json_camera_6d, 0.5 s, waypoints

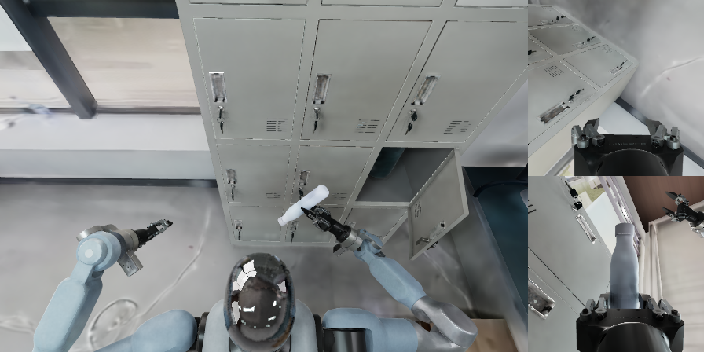R 145 108 1104, -81 -57 -13, -19 46 -87, 47. L -344 182 1039, 21 -2 98, -81 56 18, 78. Camera 1778, 0 -56 -83
{"right": {"position": [0.145, 0.108, 1.104], "rotation": [-0.554, 0.677, 0.484, -0.192, 0.462, -0.866], "gripper": 0.047}, "left": {"position": [-0.344, 0.182, 1.039], "rotation": [0.550, 0.828, -0.106, -0.808, 0.560, 0.183], "gripper": 0.078}}

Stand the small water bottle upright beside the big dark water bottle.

{"right": {"position": [0.231, 0.048, 1.148], "rotation": [-0.864, 0.468, -0.183, 0.165, -0.081, -0.983], "gripper": 0.003}, "left": {"position": [-0.345, 0.182, 1.039], "rotation": [0.550, 0.828, -0.106, -0.808, 0.560, 0.183], "gripper": 0.078}}
